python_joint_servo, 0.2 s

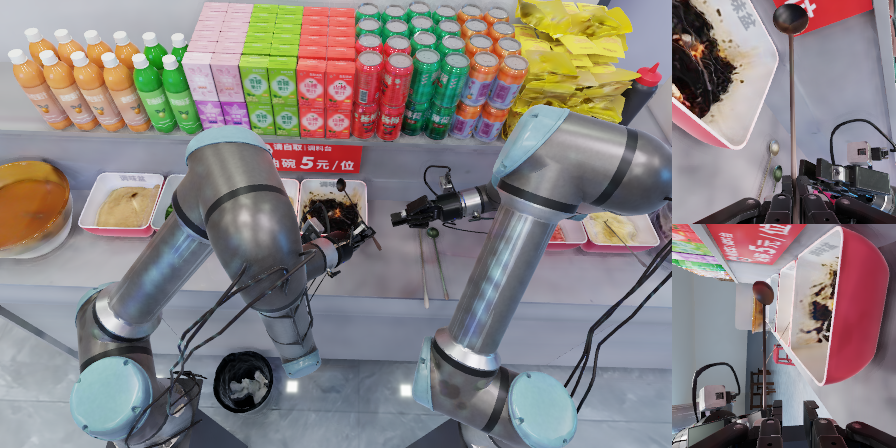R joints 68 -51 106 -75 -35 104, 490 -166 152, -19 96 -20, 8 -19 -98, 20. L joints 23 -47 134 -237 -70 90, 436 -92 166, 63 -62 -47, 21 -45 87, 7. Camera -132 1 1052, 56 -1 -83, 2 -100 3
right.servo_j([1.186, -0.891, 1.843, -1.301, -0.605, 1.823])
right.gripper.move(0.020)
left.servo_j([0.409, -0.823, 2.337, -4.140, -1.230, 1.563])
left.gripper.move(0.007)

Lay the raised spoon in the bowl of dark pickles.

right.servo_j([1.148, -1.022, 2.014, -1.690, -0.643, 2.071])
left.servo_j([0.502, -1.047, 2.337, -3.664, -1.405, 1.660])
left.gripper.move(0.000)
